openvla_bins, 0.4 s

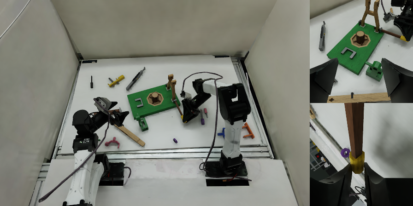R 170 95 1013, -63 64 44, 68 17 71, 20. L -164 22 850, 66 -61 44, 75 54 -38, 78. Camera 964, -3 -53 -85

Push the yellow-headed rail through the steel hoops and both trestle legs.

122 114 138 128 128 128 0 128 128 128 128 128 128 226
